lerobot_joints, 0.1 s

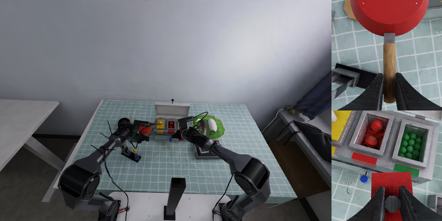R joints 40 97 -73 -29 40 42, 370 -62 178, 60 10 -80, 26 -96 7, 16. L joints -19 84 -63 1 55 -11, 321 192 162, 32 -6 -95, -15 -99 1, 13. Camera -110 38 865, 70 0 -71, 2 -100 2
{"right_j1.pos": 40.4, "right_j2.pos": 96.6, "right_j3.pos": -72.8, "right_j4.pos": -29.2, "right_j5.pos": 40.4, "right_j6.pos": 42.1, "right_grip.pos": 16, "left_j1.pos": -18.8, "left_j2.pos": 84.2, "left_j3.pos": -63.5, "left_j4.pos": 1.1, "left_j5.pos": 54.6, "left_j6.pos": -11.5, "left_grip.pos": 13}

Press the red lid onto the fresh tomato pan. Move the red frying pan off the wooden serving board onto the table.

{"right_j1.pos": 40.9, "right_j2.pos": 104.5, "right_j3.pos": -88.4, "right_j4.pos": -29.1, "right_j5.pos": 48.4, "right_j6.pos": 44.3, "right_grip.pos": 1, "left_j1.pos": -27.4, "left_j2.pos": 80.7, "left_j3.pos": -61.7, "left_j4.pos": 6.9, "left_j5.pos": 57.4, "left_j6.pos": -26.4, "left_grip.pos": 0}
